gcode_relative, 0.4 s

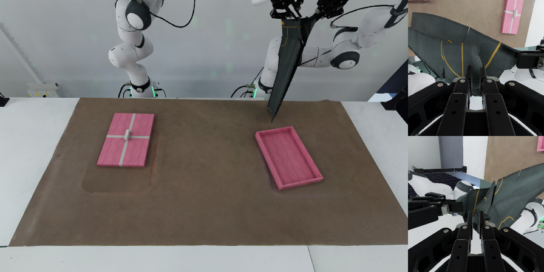R 260 315 552, -7 76 -64, 7 -64 -76, 11. L 244 394 536, 8 -61 -78, 7 -78 62, 12. Camera 1056 -56 894, -58 4 -81, 2 100 3

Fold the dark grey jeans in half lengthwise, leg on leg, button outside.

T1 G91 G1 X-0.3 Y2.7 Z0.0 A0.0 B0.0 C0.0 S0.3
T2 G91 G1 X-0.2 Y1.8 Z-0.7 A-0.5 B-0.1 C-0.1 S0.0
